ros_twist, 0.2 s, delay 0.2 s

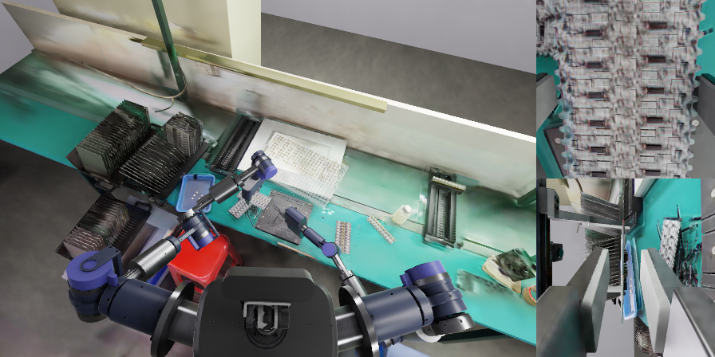R 482 -40 108, 70 69 -17, -8 -16 -98, 17. L 540 74 94, -1 9 -100, 84 -53 -6, 76. Camera -119 6 1272, 54 0 -84, 3 -100 2

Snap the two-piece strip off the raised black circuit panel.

right_twist: {linear: {x: 0.003, y: 0.009, z: 0.001}, angular: {x: 0.00, y: 0.00, z: 0.00}}
right_gripper: {position: 0.016}
left_twist: {linear: {x: 0.003, y: 0.005, z: 0.000}, angular: {x: 0.00, y: 0.00, z: 0.00}}
left_gripper: {position: 0.062}
